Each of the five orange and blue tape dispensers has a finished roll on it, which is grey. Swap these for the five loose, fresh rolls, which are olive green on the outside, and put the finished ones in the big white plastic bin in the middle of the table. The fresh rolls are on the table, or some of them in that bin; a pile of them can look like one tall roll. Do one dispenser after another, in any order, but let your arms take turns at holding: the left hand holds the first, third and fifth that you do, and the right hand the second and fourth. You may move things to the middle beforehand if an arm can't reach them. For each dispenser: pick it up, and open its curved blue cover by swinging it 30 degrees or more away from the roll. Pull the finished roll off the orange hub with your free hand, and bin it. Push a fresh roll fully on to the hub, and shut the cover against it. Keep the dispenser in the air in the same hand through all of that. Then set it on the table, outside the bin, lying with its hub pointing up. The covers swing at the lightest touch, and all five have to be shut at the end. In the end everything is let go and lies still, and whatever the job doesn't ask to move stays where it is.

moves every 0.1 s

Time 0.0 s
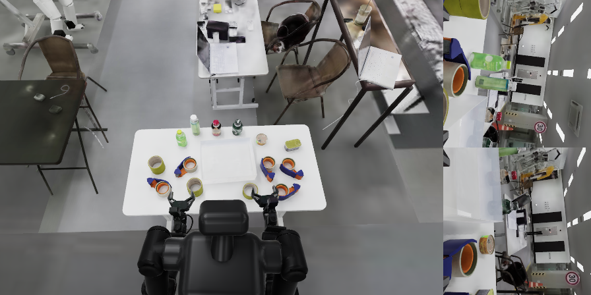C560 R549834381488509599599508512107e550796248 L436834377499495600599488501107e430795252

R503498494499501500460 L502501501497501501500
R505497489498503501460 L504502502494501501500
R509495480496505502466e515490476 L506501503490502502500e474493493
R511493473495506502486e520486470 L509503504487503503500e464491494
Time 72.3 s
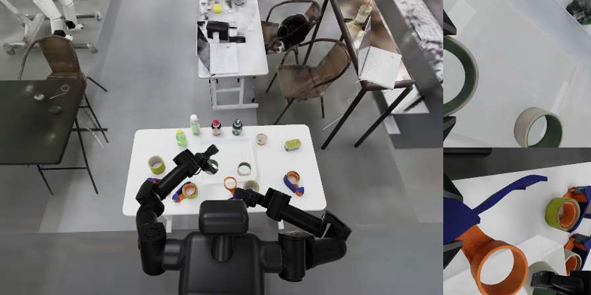C560 R514837362447578532526480594044e607770294 L479848416543585529554501416087e416771333

L500506499
L500506499499500500514
L501506499499500500511
L501504500500500500509
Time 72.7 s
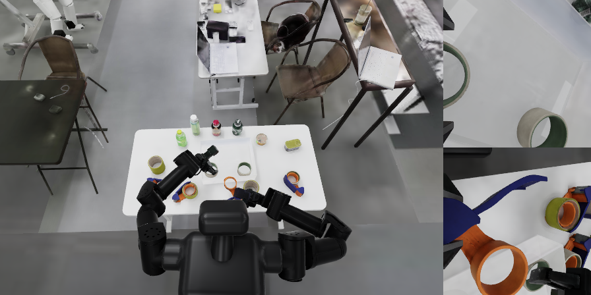C560 R514837362447578532526480594044e607770294 L479851416543586528554500416096e417771333

hold
hold
hold
L499495499
L497488498
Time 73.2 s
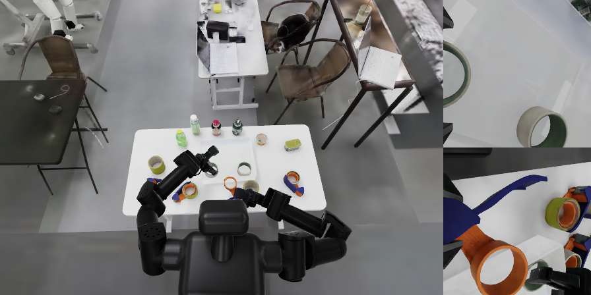C560 R514837362447578532526480594044e607770294 L479850415543586528554500416097e416771333

L493479498500500500510
L490474499501499500510
L483476502501498499508
L478481502501497499500
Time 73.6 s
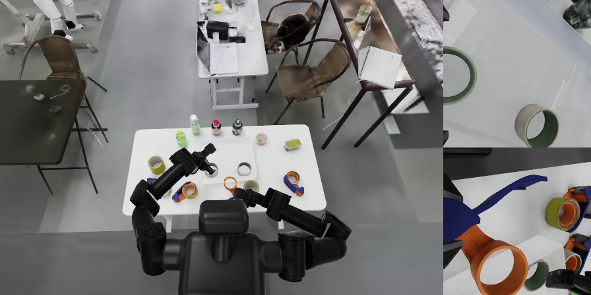C560 R514837362447578532526480594044e607770294 L476842414544585528554500416107e411769332

L469490503501495500500
L466496503501494500500
L463501503500493500500
L463501503500494499500
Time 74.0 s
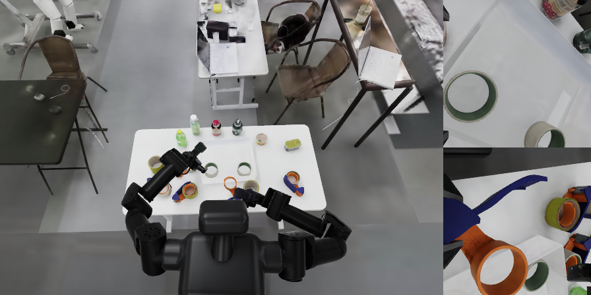C560 R514837362447578532526480594044e607770294 L462840415541585533561501421107e403768328

L463501503501494499500
L463501503501493500500
L464501503500493500500
L464500503500494499500
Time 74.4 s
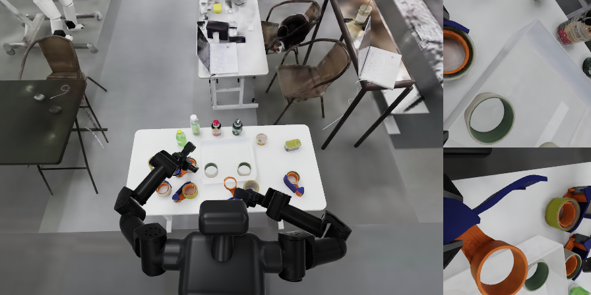C560 R514837362447578532526480594044e607770294 L448840417539584537568501427107e396768323

L462501504501494499500
L461502503500493500500
L462502503500493500500
L463500504501493499500
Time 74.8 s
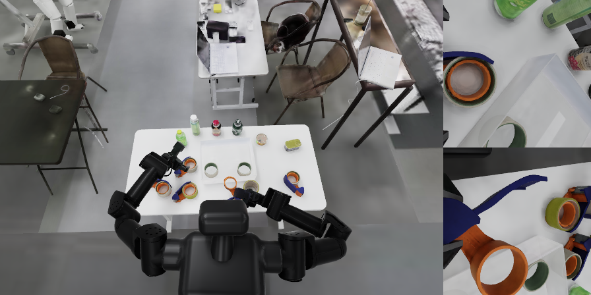C560 R514837362447579532526480594044e607770294 L434840418537583541574501433107e391766320

L462501503500493499500
L461502503500493500500
L462501503501493500500
L463501503501494500500
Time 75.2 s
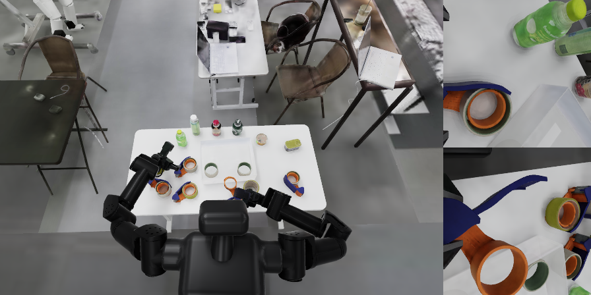C560 R514837362447579532526480594044e607770294 L419841419533583545580501440107e388765317

L462501503500494500500
L462500503500493499500
L463500504501493499500e497501495
L467501503500494500500e498502496
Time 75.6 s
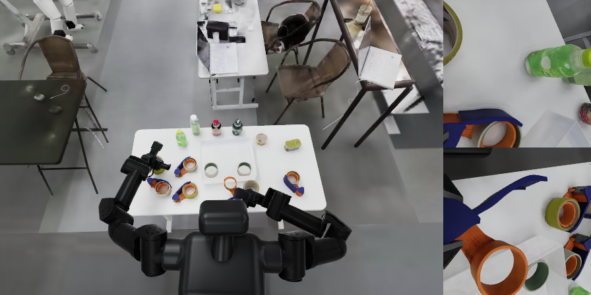C560 R514837362447579532526480594044e607770294 L404841420529582548585501447107e386764315

L478501501500496500500
L484500502500497499500
L484500501500497499500
L484499502501497500500
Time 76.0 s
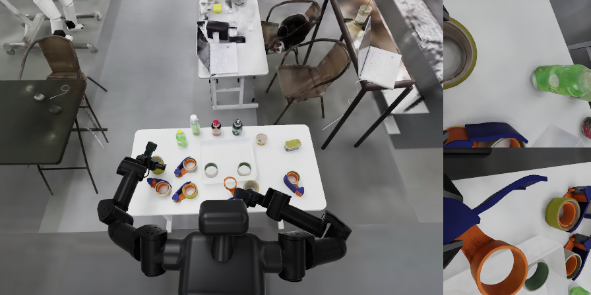C560 R514837362447579532526480594044e607770294 L398842420528582550587500451107e385764315

L487498502
L489499501500498500500
L493499501
L494498501
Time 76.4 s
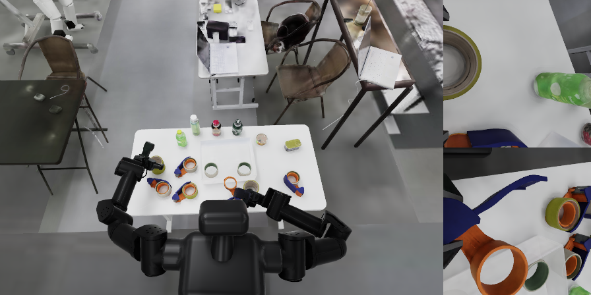C560 R514837362447579532526480594044e607770294 L395842420527582550588500453107e385764315

L492498502500498500500
L490498502
L491498502
L495498502501499500500
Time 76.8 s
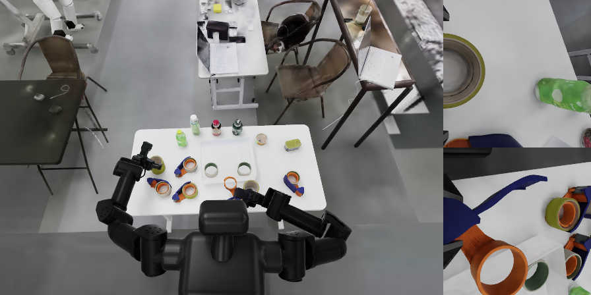C560 R514837362447579532526480594044e607770294 L392842421526582550589500454107e385764315

L497498502
L498498501
hold
hold
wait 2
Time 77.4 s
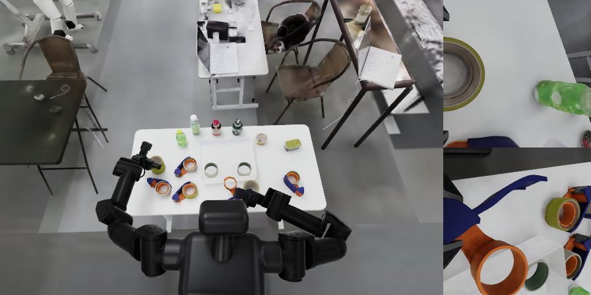C560 R514837362447579532526480594044e607770294 L391842421526582551589500455107e385764315

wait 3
L502507502
L503515504
L505523505
L505526507
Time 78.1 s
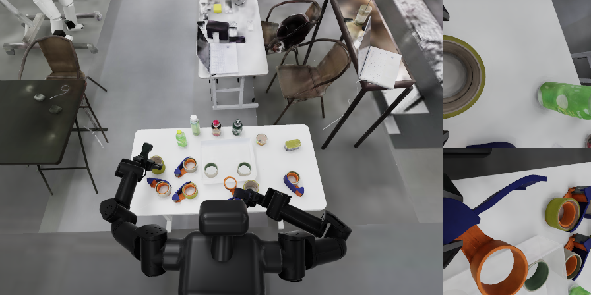C560 R514837362447579532526480594044e607770294 L391848423526582552589501455107e389766317

L505520506
L505512504
L503504503500500499460
L501502501500500500460
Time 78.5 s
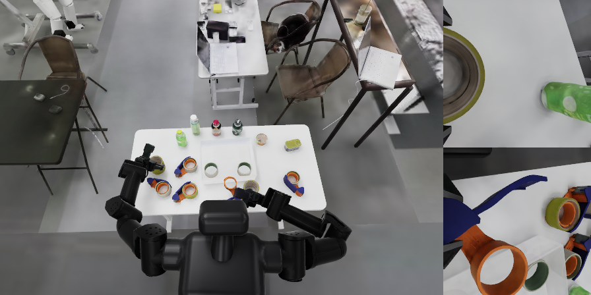C560 R514837362447579532526480594044e607770294 L392852424526582551589500455095e393767321

L500500500500500500460
L501501500500500500460
L502500500500500500460
L501500500500500500460
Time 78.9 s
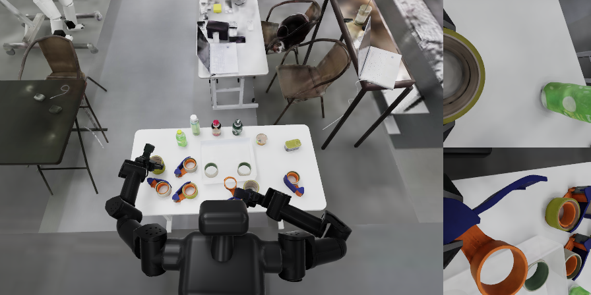C560 R514837362447579532526480594044e607770294 L392852424526582551589500455090e393767320

L502495500
L501489499
L506483498501503500490
L510482495501504500490
